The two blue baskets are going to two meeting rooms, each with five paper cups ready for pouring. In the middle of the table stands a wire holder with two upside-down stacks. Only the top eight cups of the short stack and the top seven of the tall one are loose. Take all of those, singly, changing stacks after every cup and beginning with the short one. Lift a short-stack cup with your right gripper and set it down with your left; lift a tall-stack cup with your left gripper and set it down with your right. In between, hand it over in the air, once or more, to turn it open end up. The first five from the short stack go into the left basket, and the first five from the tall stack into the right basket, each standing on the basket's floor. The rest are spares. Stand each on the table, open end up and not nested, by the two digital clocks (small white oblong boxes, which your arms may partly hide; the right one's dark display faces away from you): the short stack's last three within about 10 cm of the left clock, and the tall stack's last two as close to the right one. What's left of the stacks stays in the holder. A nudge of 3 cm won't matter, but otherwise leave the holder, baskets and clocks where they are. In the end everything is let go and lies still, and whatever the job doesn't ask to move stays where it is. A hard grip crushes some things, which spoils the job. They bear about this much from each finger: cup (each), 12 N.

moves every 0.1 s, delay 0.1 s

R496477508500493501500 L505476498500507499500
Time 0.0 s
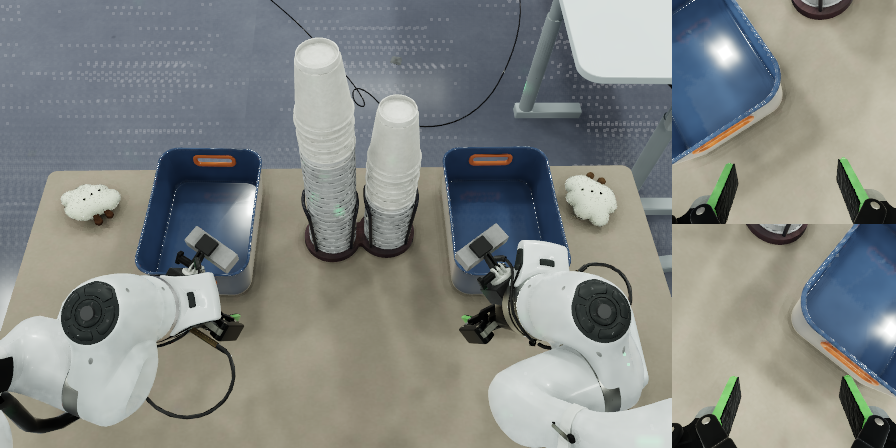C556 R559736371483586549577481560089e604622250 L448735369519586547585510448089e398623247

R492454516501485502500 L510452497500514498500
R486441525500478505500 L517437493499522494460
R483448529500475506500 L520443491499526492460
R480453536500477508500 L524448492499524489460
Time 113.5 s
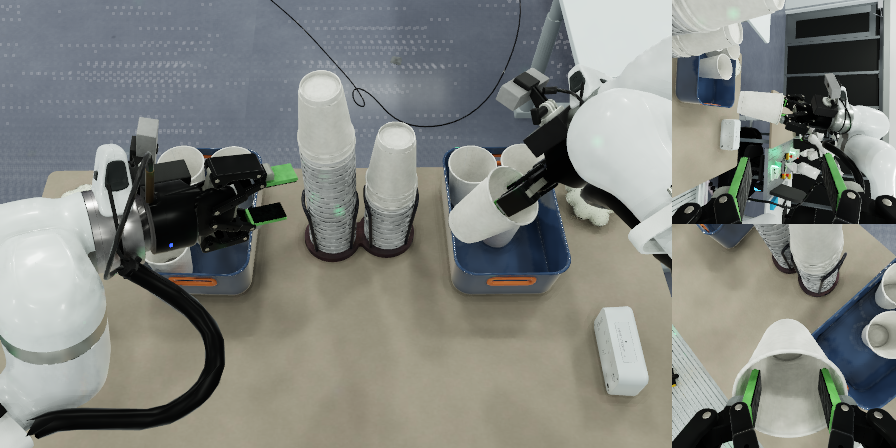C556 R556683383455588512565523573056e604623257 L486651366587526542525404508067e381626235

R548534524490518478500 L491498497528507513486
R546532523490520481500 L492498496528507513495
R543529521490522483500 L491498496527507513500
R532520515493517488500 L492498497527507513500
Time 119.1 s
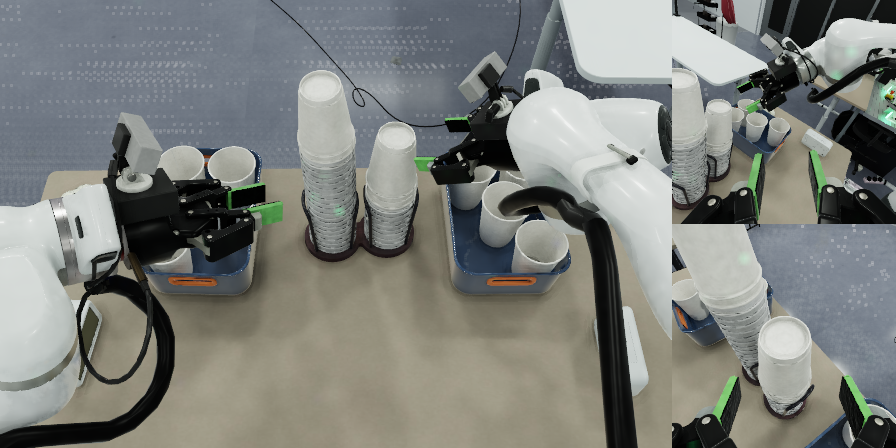C556 R533687414430555546556502583089e597625273 L481647360587526543549467420044e374629229

R496496501
hold
hold
hold
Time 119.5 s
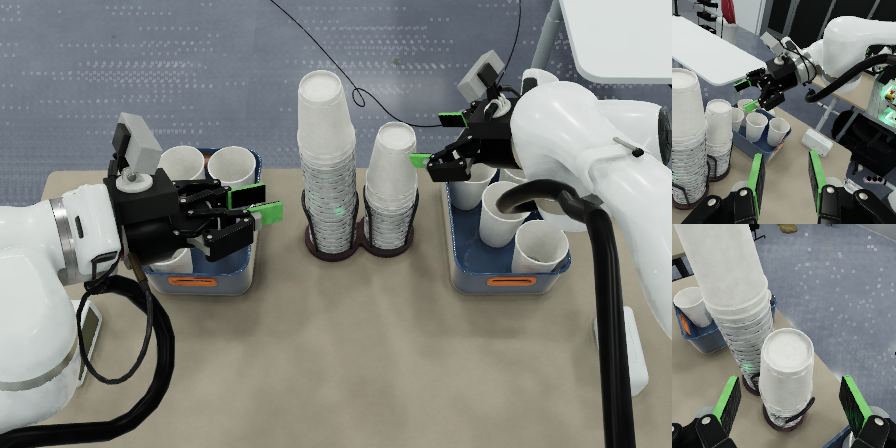C556 R530685415427550546553500585089e597626274 L481647360587526543549467420044e374629229

hold
R489507506
R478515513
R470521519
R472520520
R482511512500501500478
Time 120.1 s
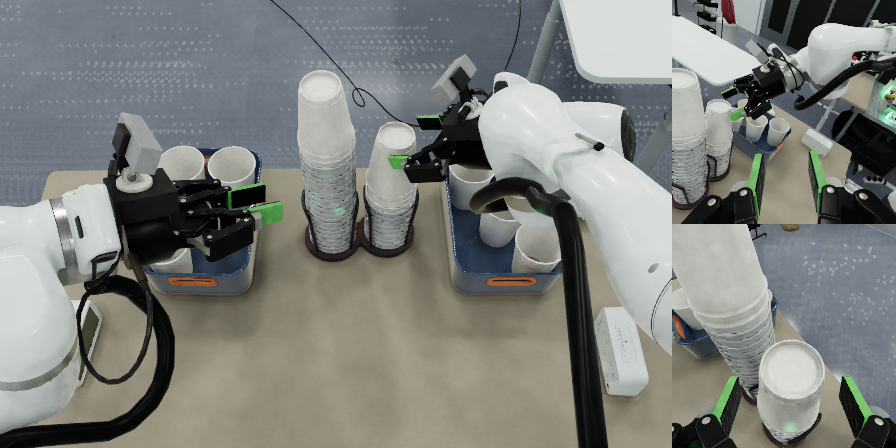C556 R523691419427551545553501585089e594628280 L481647360587526543549467420044e374629229

R490506507500501500478
R497506502500500500481
R499509501501500500492
R500513501
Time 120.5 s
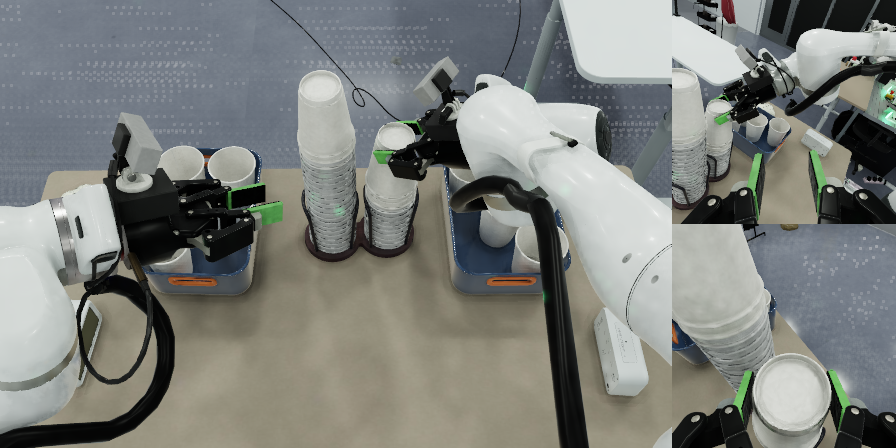C556 R518696422427551545553500585068e591630285 L481647360587526543549467420044e374629229

R500513500
R500508500
R500508500
R500495500
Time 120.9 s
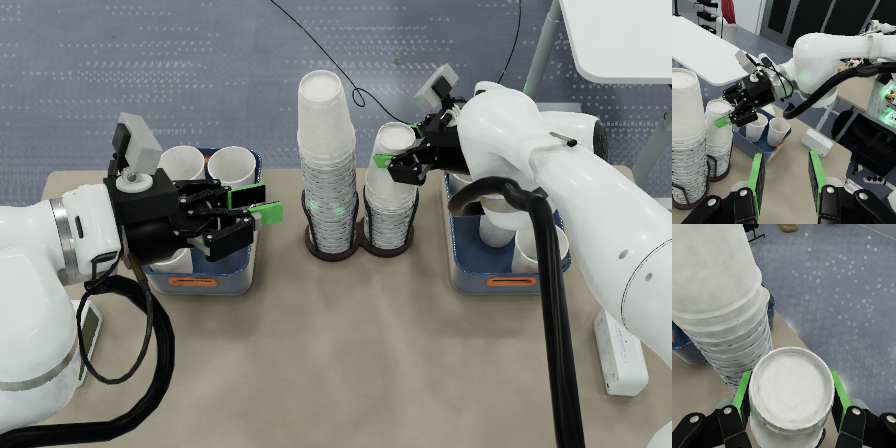C556 R518698422427550546553500585068e591631286 L481647360587526543549467420044e374629229

R500483500
R500459500
R500444498
R501442497
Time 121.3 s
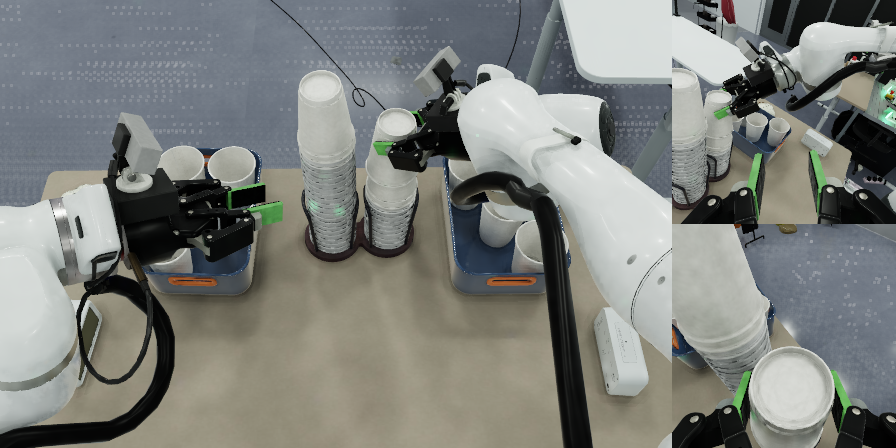C556 R518687423427550546553500585068e592630283 L481647360587526543549467420044e374629229

R501448497
R503461487
R505471476
R507489460489505508500
